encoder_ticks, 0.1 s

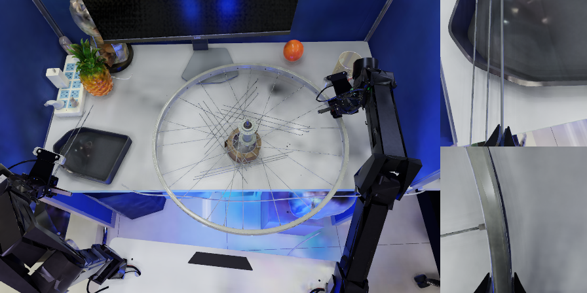R joints -3 136 129 -65 -8 -25, 533 -310 69, 26 10 -96, 39 -92 1, 12. L joints 56 76 46 -31 22 67, 222 527 77, 53 16 -83, -17 -94 -29, 1. Camera 12 -14 886, 40 7 -91, 11 -99 -2
2011,3595,3512,1306,1961,1760,12,2690,2910,2569,1694,2303,2805,1

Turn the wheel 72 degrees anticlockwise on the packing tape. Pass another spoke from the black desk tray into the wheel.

2015,3591,3510,1301,1945,1738,0,2690,2910,2569,1694,2303,2805,0
